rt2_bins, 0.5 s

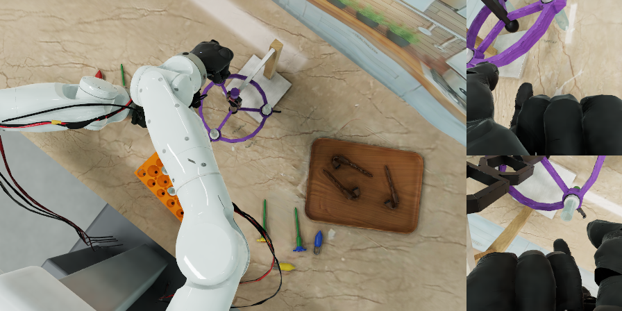R 576 104 199, -7 4 -100, -97 23 8, 30, tips -30 -115 188, -11 -157 200, -24 -119 109, -11 -114 98, 0 -120 88. L 490 124 107, 63 -77 -5, -6 1 -100, 30, tips -44 133 201, -34 164 195, -32 128 106, -16 126 95, -5 130 83. Camera 352 -123 1292, 9 6 -99, 61 -79 0

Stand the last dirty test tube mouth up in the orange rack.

0 128 125 113 126 128 126 169 128 128 128 128 128 128 128 128 128 128 128 128 128 128 128 132 125 127 129 129 140 165 128 128 128 128 128 128 128 128 128 128 128 128 128 128 128
